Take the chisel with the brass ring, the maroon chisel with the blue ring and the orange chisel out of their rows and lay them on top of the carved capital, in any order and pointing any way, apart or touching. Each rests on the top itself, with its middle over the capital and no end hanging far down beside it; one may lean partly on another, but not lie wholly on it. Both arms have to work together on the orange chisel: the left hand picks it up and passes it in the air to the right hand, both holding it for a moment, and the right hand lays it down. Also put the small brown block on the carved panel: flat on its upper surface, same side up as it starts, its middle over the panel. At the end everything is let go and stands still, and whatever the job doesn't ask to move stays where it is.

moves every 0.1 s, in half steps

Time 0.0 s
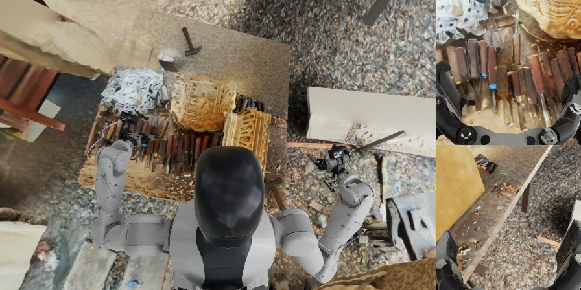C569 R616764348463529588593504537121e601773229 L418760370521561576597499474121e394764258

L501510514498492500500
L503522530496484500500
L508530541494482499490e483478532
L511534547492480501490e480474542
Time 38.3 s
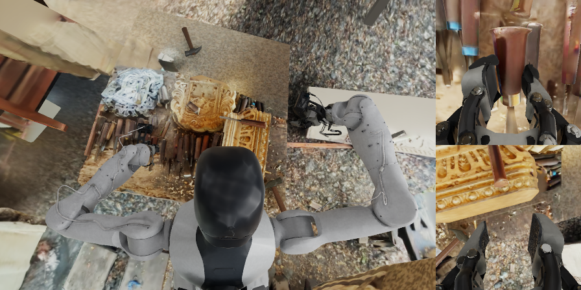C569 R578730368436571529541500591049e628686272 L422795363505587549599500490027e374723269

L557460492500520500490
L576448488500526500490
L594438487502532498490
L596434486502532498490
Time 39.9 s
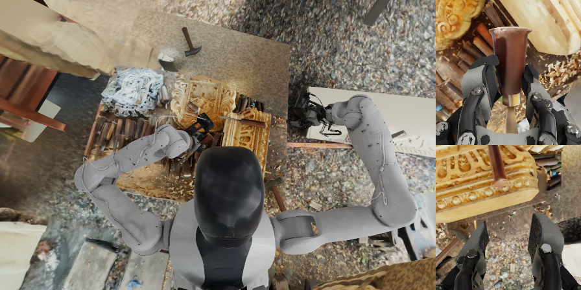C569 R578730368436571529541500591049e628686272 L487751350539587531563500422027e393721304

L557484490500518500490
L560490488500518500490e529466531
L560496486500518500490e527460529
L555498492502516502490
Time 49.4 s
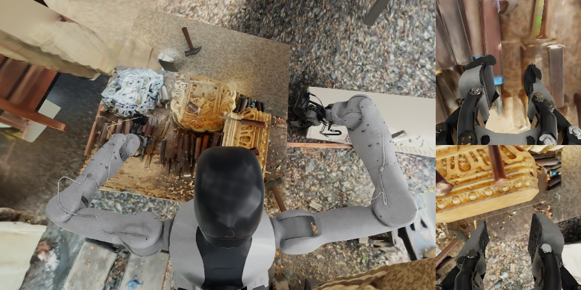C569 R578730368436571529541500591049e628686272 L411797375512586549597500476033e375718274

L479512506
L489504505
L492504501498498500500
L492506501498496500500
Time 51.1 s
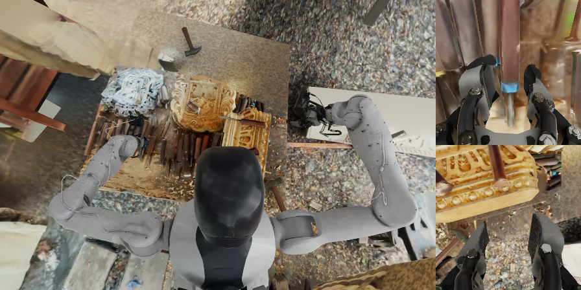C569 R578730368436571529541500591049e628686272 L406805376510586550598500481032e376720276

L500532498
L500530498
L500520498
L500512498
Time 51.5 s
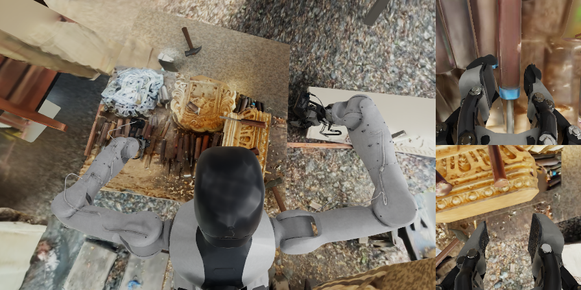C569 R578730368436571529541500591049e628686272 L406809376510586549598500481032e376722277

L500506500
L500504498
L500504496498500500468
L500504496498500500468
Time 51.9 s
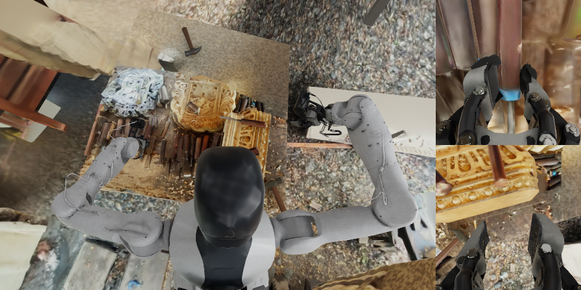C569 R578730368436571529541500591049e628686272 L406810376510586550598500481023e376722277

L500502498500500500479
L500502498500500500479
L500502498498500500479
L499488488
L496476479
L494452483
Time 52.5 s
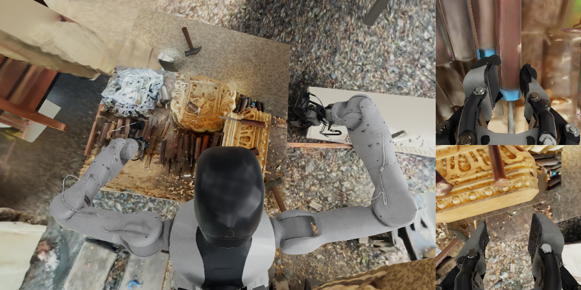C569 R578730368436571529541500591049e628686272 L405807373510587548598500481022e375721275

L497432494
L500434502
L500446504
L498470502
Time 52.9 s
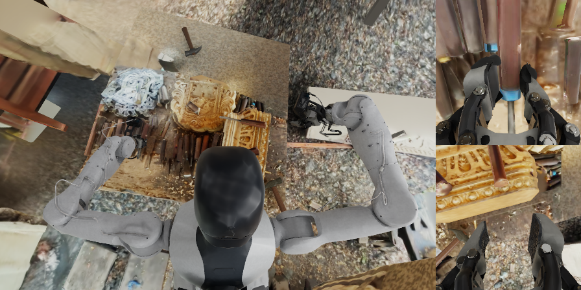C569 R578730368436571529541500591049e628686272 L405798372510587548598500481022e374717271

L498484504
L498494502
L498494502
L498494502
L500494502
L500494502
L500494502
L498494504
L498494504
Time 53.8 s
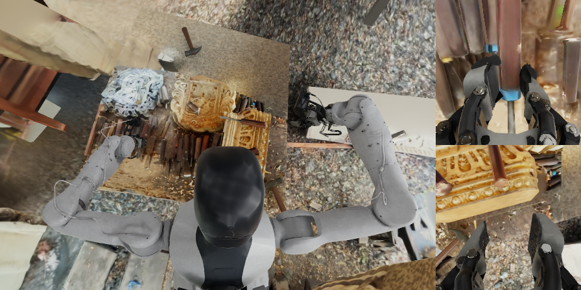C569 R578730368436571529541500591049e628686272 L405797372510587549598500481022e374717271

hold
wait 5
L516490498500506500490
L533480495500510500490
L561460494502518500490
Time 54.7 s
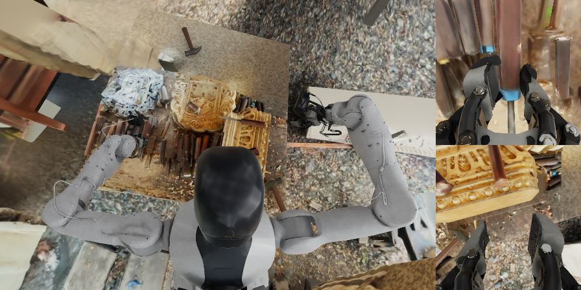C569 R578730368436571529541500591049e628686272 L409794372512587548597500477022e374717271

L579448490502524500490
L593440491502528500490
L598436490502528500490
L604434490502530498490
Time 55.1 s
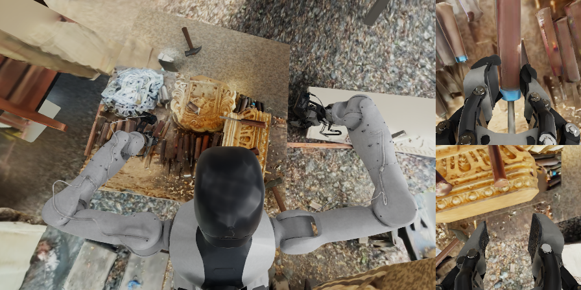C569 R578730368436571529541500591049e628686272 L427782369520587545591500459022e375716274

L604434490502530498490
L602436490502528500490
L602434490502528500490
L602434488502530500490e521512552
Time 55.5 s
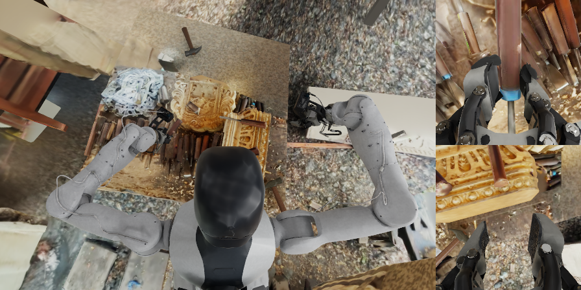C569 R578730368436571529541500591049e628686272 L446769367528587540582500442022e377715282

L604434488502530498490e524512557
L602440488500528498490
L596440488500528500490
L581446494502524498490
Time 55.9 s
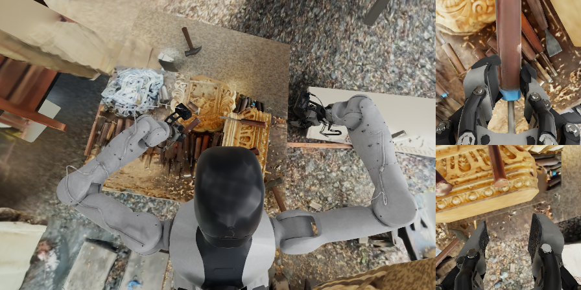C569 R578730368436571529541500591049e628686272 L465757364536587534569499428022e383716293

L567458495502520498490
L557470494502516500490
L559474492502516500490
L559482492500516500490
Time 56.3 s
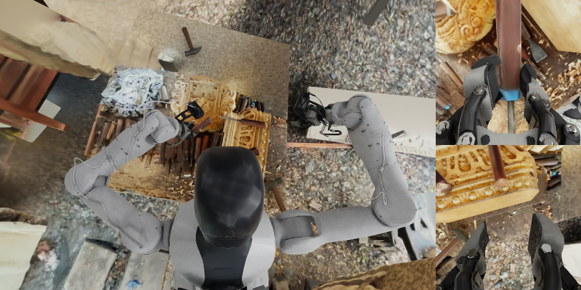C569 R578730368436571529541500591049e628686272 L477751363540587530560500420022e389714301

L561486492500516500490e529478535
L561492492500516500490e531476533
L559496492502516500490
L561502492500514500490
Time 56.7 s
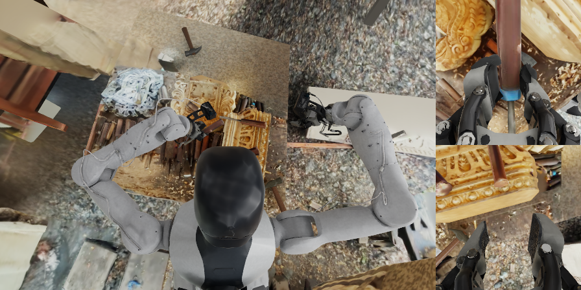C569 R578730368436571529541500591049e628686272 L489749361543586526551500414022e395711307

L561504490500514500490
L561504490500516500490
L561504492500516500490e539482530
L561504492500514500490e541478528
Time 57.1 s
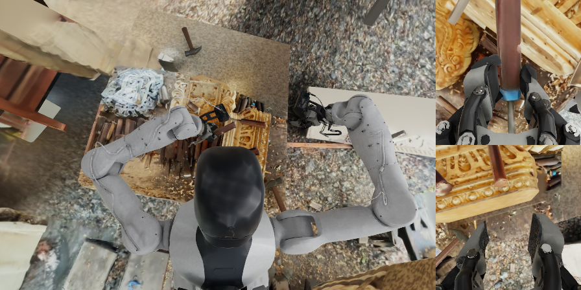C569 R578730368436571529541500591049e628686272 L501750359546586521542500409022e402710314

L559504492500514502490
L561504490500516502490
L561504490500516500490
L559506490500514500490
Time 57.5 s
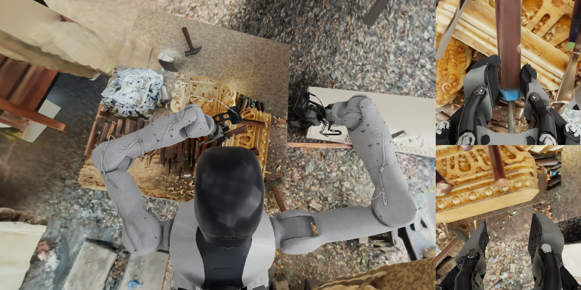C569 R578730368436571529541500591049e628686272 L513750358548587516532500405022e411708319

L561506492500514500490
L561506492500516500490
L555506492500514500490e545484517
L537506494500508500490e529482509
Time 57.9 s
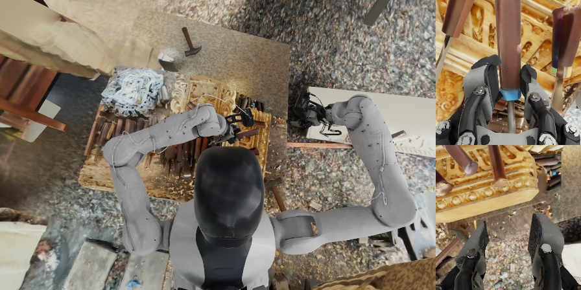C569 R578730368436571529541500591049e628686272 L524750356549586511523499403022e420707323

L522514496
L520522498
L521524496
L517522496
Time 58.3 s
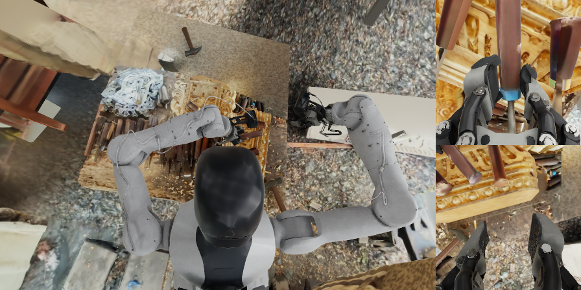C569 R578730368436571529541500591049e628686272 L528753356549586511523500403022e423707323

L510514497
L504514496
L502516498
L502518496
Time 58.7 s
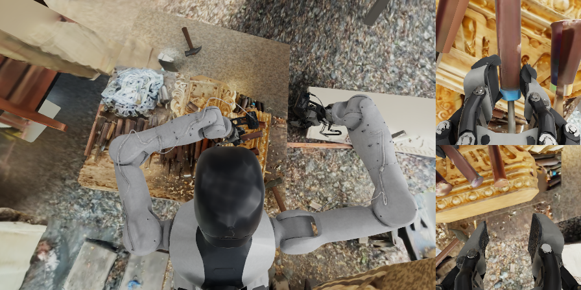C569 R578730368436571529541500591049e628686272 L529755356549586511523500403022e423708324

L502518498
L504518498
L504516496
L502510496
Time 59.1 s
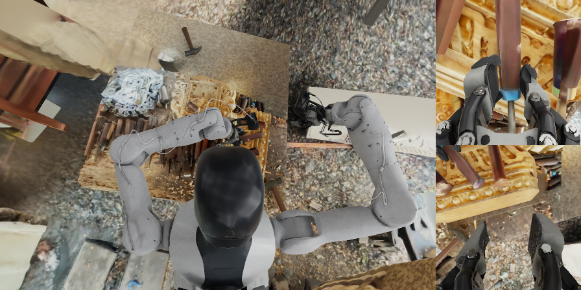C569 R578730368436571529541500591049e628686272 L529757356549586511523500403022e424709324

L502506496
L502504496
L502504498
L502506498
L502506498
L502504498
L502504498
L502504496
L502504496
L502504496
L502504496
L502504496
L502504498
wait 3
L500502500500500500515
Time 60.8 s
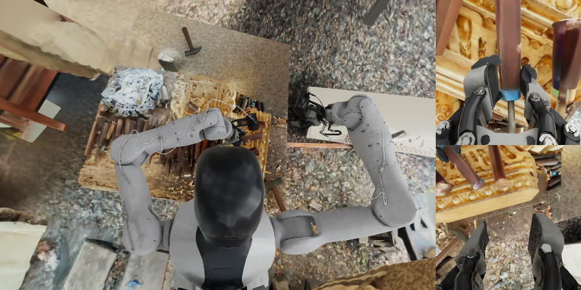C569 R578730368436571529541500591049e628686272 L529758355549586511522500403023e424709324

L500502500500500500515
L500502500500500502513
hold
hold
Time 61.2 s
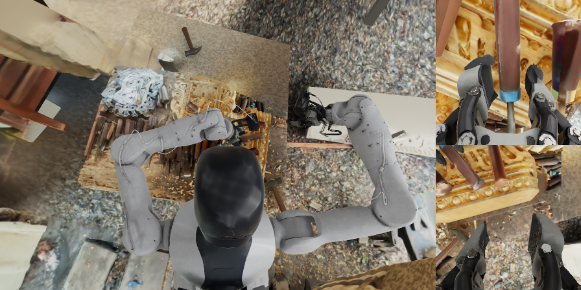C569 R578730368436571529541500591049e628686272 L530758355549587511522500403036e424709324

hold
hold
L498480500
L498462500
L484434498502500498511
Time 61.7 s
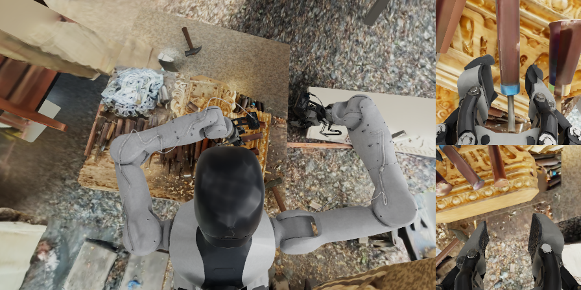C569 R578730368436571529541500591049e628686272 L528754355548587510523499403038e423707324

L468420495502502498511
L450418493502500498523
L443426490502500498518
L453446491502500498518
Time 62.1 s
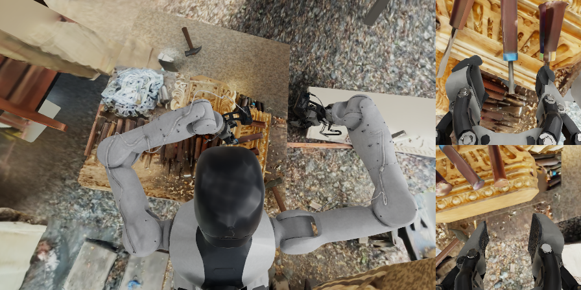C569 R578730368436571529541500591049e628686272 L519739353548587511522500403063e417701320

L466460495502500498509e470466479
L484480496500500500505e483472486
L492492503
hold
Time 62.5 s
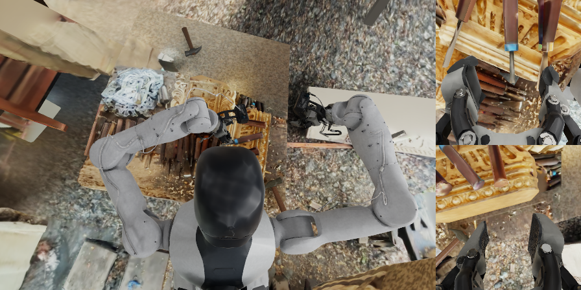C569 R578730368436571529541500591049e628686272 L516736353549587511523500403070e413698318

hold
hold
hold
hold
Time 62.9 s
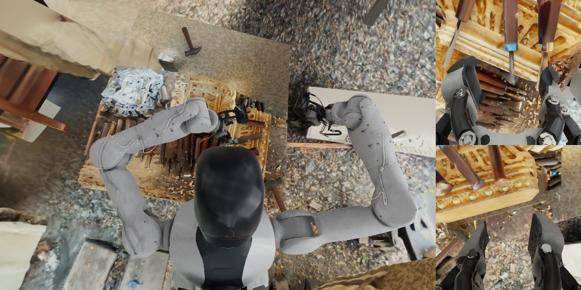C569 R578730368436571529541500591049e628686272 L516736352549587511523500403070e413697318

hold
hold
hold
hold
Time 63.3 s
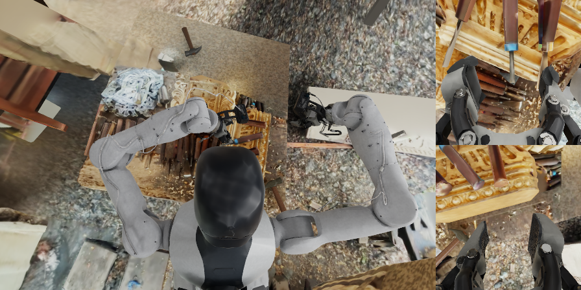C569 R578730368436571529541500591049e628686272 L516736352549587511523500403070e413697318

hold
hold
hold
hold
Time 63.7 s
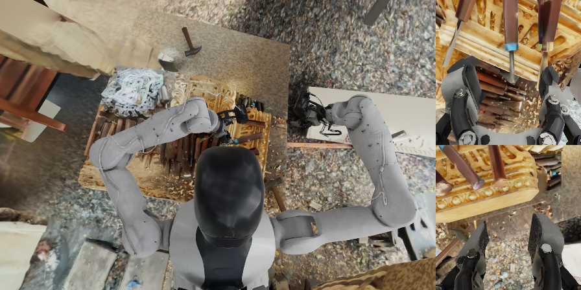C569 R578730368436571529541500591049e628686272 L516736352549587511523500403070e413697318

done
